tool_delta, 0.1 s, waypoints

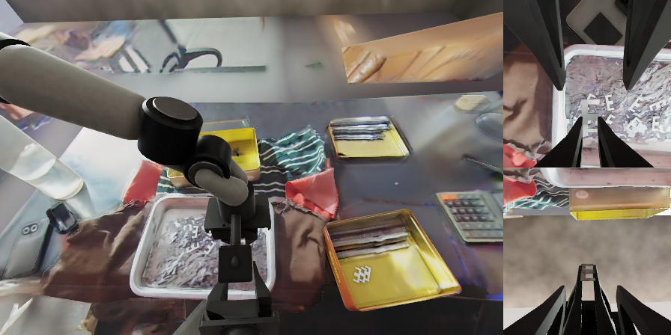R -29 380 58, -5 38 92, -100 -1 -5, 43. L -29 387 107, 2 96 -29, -100 1 -4, 12. Base. Camera 590, -2 81 58, 100 3 0

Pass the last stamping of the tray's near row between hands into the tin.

R499498502500500501501 L502500501499500498497 B500500500
